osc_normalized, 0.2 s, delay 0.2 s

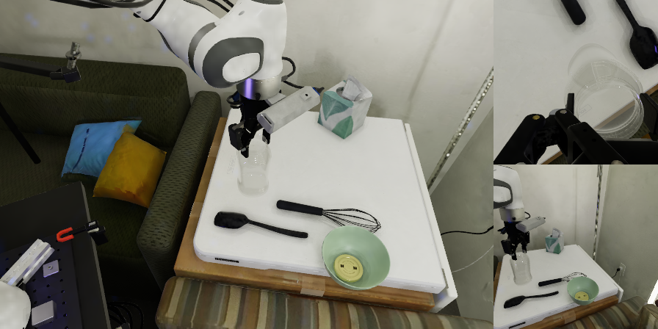R 597 123 189, -1 0 -100, -96 -27 1, 66. Camera 343 -363 739, 29 60 -74, 90 -43 0

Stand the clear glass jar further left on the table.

[-0.003, 0.001, 0.000, 0.000, 0.000, 0.000, 0.40]
